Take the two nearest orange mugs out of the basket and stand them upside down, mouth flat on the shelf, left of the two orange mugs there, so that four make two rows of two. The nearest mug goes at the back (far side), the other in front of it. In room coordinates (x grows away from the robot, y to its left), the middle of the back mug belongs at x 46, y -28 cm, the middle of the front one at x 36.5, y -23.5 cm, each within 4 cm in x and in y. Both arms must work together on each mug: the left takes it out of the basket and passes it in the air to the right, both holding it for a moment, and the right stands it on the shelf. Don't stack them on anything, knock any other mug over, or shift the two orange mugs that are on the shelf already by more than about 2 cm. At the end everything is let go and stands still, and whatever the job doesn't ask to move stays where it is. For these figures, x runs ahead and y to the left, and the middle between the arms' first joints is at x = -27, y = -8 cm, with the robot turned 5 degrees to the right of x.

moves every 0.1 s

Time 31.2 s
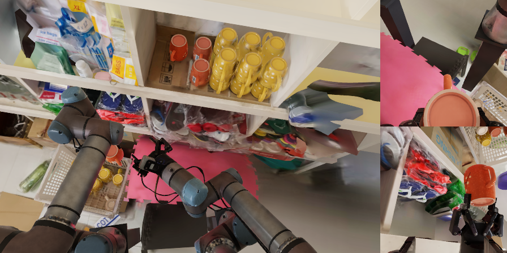C569 R465730315434546560433500426087 L435757318526589462417500444066

R494510490500492500500 L563428523500467500490
R497506495500496500500 L551441518500474499490
R499504497 L540453514500479499490
R500503499 L527468509500486499490
R500502499 L517480505500492499490
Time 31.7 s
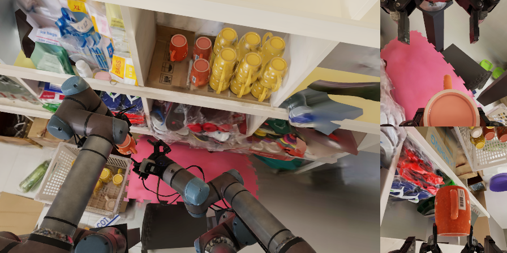C569 R464732313431545556437500423087 L449741323535589470435500424066

L509489502500496500490
L505494501
L503496500
L502497500
L501498499
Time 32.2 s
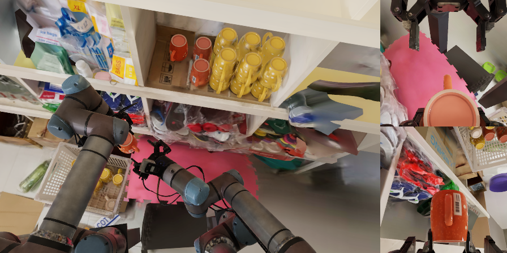C569 R464732313431546556437500423087 L451739324536589471437500423066

hold
hold
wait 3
R495503504
R491507507
R481514514
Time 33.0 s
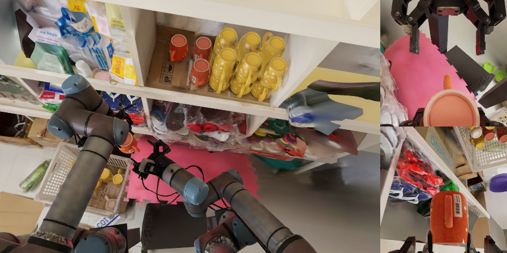C569 R463733314431546556437500423087 L451739323536589471436500423066

R474519519
R470522522
R469523522
R472520521
R475517518
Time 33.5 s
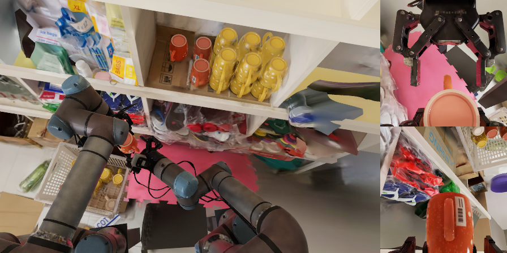C569 R455739320431546556437500423087 L451739323536589471436500423066

R478515517
R480513515
R482512514
R484511513
R488508510
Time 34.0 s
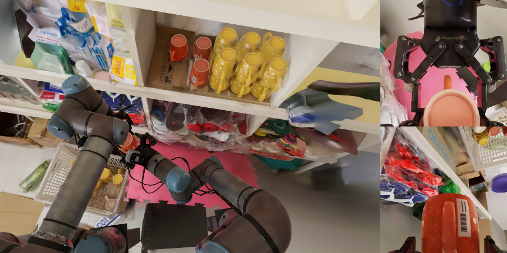C569 R449743324431546556437500423087 L451739323536589471436500423066

R492505507
R496502504500500500460
R498501502500500500460
R499500501500500500460
hold
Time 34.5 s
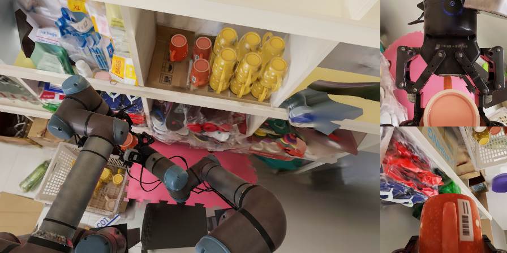C569 R448744326431546556437500423075 L451739323536589471437500423066

R500500500500500500460
R500500501500500500460
R500500501500500500460
R501500500500500500460
hold
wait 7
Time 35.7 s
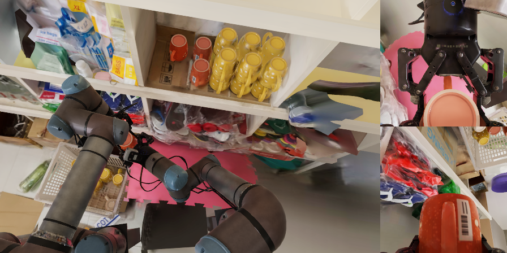C569 R447744326431546556437500423072 L451739323536589471437500423066

L500500500500500500522
L500500500500500500522
L500500500500500500522
L500500500500500500522
L500500500500500500522
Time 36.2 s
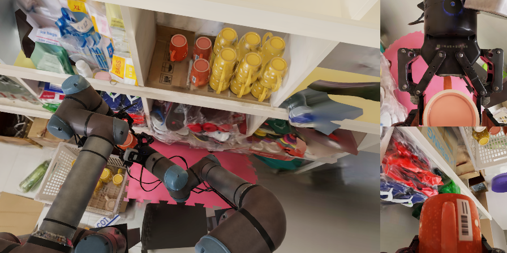C569 R448744326431546556437500423072 L451739323536589471437500423084

L500500500500500500507
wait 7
L497492503
L493484505
L485466511
L477451515
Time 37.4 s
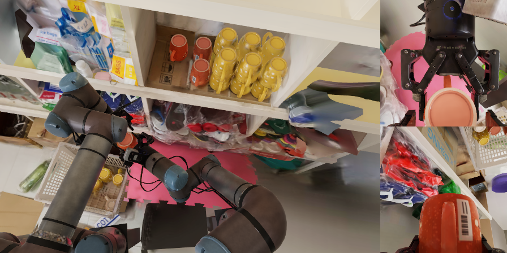C569 R448744326431546556437500423072 L449735325536589471437500423087

R504496503500503500490 L464447507
R508491505500506500490 L453447498
R518481509500513500490 L445456486
R525472513499519500490 L441463478
R537460518499527500490 L447471476
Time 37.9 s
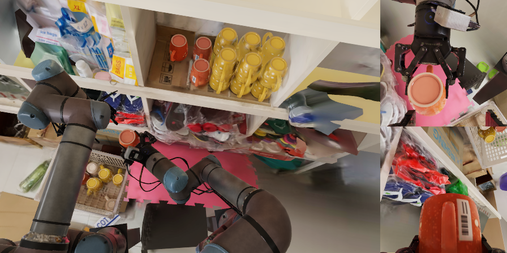C569 R452740328437546562430500429072 L436721324536588471437500423087

R546451522499533500490 L454478477
R553444525499538500490 L468486483
R558439526499542500490 L480491489
R561436527499543500490 L489495494
R562435527499544499490 L495497497
